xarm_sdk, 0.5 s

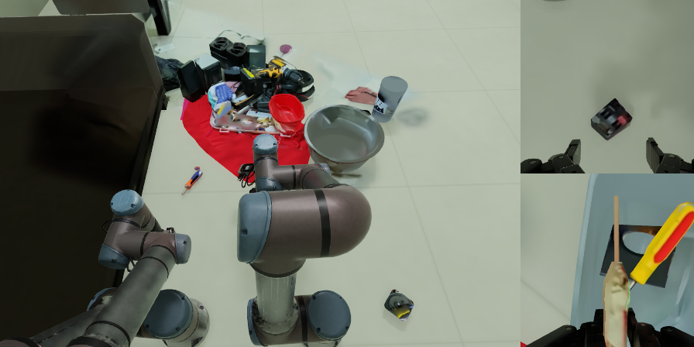R 453 -44 44, 0 0 -100, -64 77 1, 26. L 244 325 59, 0 0 -100, -15 99 0, 71. Camera -135 -47 1066, 56 2 -83, 1 -100 -2
right.set_servo_cartesian([452.5, -44.0, 43.8, 179.7, 0.1, -140.0])
right.set_gripper_position(257)
left.set_servo_cartesian([244.4, 325.0, 59.1, 179.9, 0.2, -171.7])
left.set_gripper_position(691)

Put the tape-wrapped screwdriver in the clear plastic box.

right.set_servo_cartesian([452.3, -44.9, 41.7, 179.7, 0.1, -140.2])
right.set_gripper_position(380)
left.set_servo_cartesian([244.2, 325.0, 58.8, 179.9, 0.2, -171.7])
left.set_gripper_position(697)
